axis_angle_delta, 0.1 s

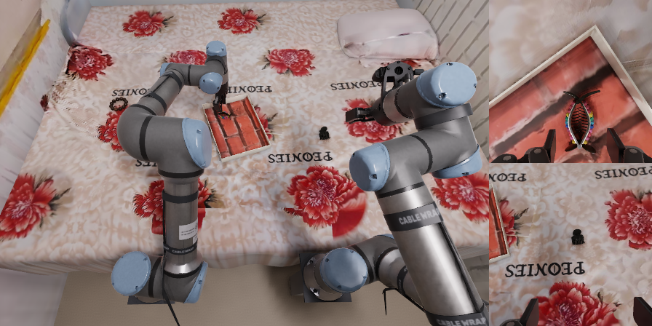R 375 -373 417, 46 -3 -89, -2 -100 2, 88. L 734 80 80, 0 2 -100, 96 -28 0, 51. Camera -85 -23 999, 49 0 -87, -1 -100 -1

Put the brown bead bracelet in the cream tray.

left position: 0.8 1.7 -0.1; rotation: -0.95 -0.26 -0.16 0.1; gripper: 5.2
